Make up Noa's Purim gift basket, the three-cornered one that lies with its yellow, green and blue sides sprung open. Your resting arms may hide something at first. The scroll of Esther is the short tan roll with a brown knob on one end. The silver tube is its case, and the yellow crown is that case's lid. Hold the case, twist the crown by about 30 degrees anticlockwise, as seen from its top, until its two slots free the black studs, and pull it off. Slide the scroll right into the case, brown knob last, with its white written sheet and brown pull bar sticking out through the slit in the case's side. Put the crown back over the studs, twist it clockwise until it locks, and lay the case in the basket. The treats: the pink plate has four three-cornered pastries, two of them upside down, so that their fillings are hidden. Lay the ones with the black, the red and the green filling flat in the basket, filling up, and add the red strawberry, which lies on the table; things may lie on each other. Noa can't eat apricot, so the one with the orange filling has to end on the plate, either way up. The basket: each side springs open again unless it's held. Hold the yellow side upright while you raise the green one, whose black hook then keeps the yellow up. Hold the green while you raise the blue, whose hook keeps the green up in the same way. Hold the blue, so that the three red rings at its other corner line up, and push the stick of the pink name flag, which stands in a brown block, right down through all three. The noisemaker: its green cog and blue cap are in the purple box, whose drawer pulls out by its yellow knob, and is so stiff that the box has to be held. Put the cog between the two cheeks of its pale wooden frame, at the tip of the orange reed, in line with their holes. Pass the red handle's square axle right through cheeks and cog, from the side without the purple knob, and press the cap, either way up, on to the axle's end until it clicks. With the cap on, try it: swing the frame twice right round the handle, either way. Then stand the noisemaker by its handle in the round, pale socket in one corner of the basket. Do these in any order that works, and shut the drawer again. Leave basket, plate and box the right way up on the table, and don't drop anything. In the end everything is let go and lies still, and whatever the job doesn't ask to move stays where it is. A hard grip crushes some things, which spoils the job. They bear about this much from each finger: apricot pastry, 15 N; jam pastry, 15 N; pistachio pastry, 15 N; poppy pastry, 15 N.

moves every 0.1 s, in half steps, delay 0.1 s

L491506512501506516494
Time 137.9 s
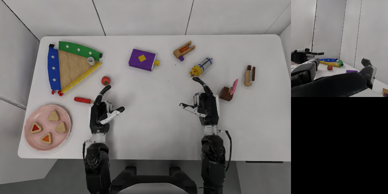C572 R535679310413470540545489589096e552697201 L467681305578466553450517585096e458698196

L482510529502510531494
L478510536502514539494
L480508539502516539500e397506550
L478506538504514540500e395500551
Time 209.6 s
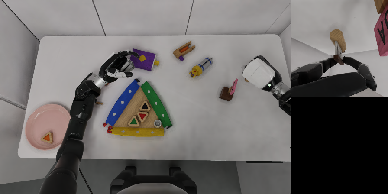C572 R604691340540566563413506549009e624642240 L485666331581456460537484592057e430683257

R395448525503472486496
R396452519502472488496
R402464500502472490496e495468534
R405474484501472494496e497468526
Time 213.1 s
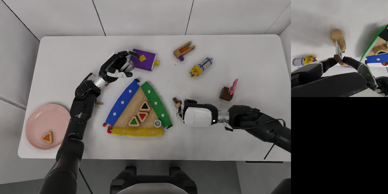C572 R534702303473568568406497466011e616650249 L485666331581456460537484592057e430683257

R500500502500500500517
R498500500500500500505
hold
hold
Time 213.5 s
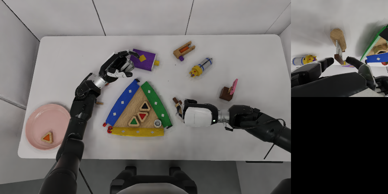C572 R534702304473567569406497466026e616649249 L485666331581456460537484592057e430683257

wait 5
R504462503496502499500
R505422505494504499500
R515434526489514504506
R523470544484524509506
R529500547478528508507
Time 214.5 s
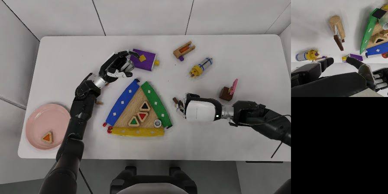C572 R534692306475572565404491472028e619644250 L485666331581456460537484592057e430683257

R528508543476528507506e498488512
R525504544478528510507e497486516
R527502545478528508506
R529502545476528507507
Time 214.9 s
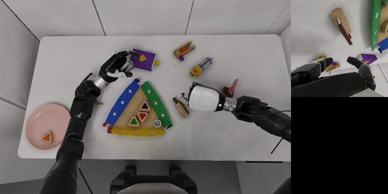C572 R539693313481581555402481494032e618643251 L485666331581456460537484592057e430683257

R527502545476528507506
R525502546478528508507
R523500546478526510506
R523500544478526510506e494486521
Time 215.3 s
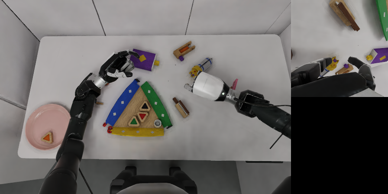C572 R544694321485589542405476518037e617642253 L485666331581456460537484592057e430683257

R525500544478528508506e493482523
R527502547478528506507
R529502549478528508506
R527500549476528509507
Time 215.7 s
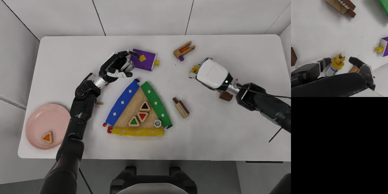C572 R549695329485595529412474540041e616641256 L485666331581456460537484592057e430683257

R527498547476528509506
R525496546478528510507
R523498546478528510506
R523498546478528510506
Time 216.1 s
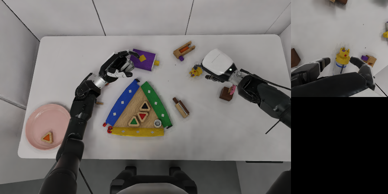C572 R554696337482597514424478561045e613641260 L485666331581456460537484592057e430683257

R525498548478528510506
R527496549478528510507
R527496549478528510506
R525496546478528508506
